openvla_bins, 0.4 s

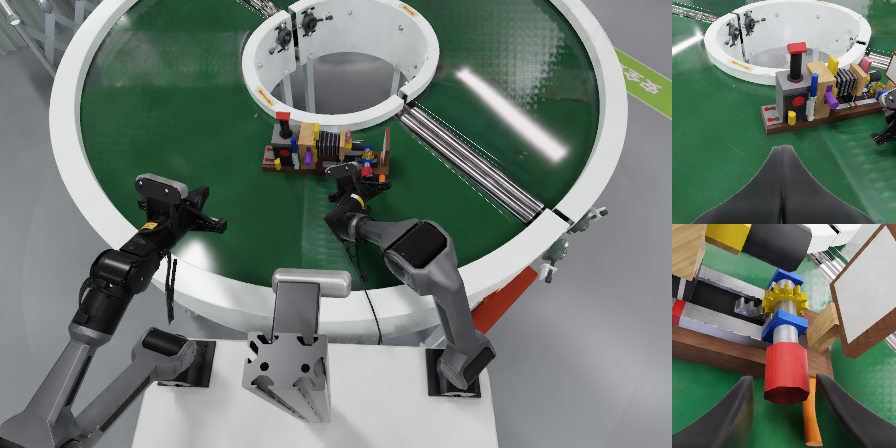R 76 -118 1047, 29 -53 79, 88 -17 -44, 36. L -250 -58 758, 29 -59 76, 95 28 -15, 0. Camera 921, 1 -47 -88

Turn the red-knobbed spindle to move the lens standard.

130 124 135 128 128 128 96 128 128 128 128 128 128 0
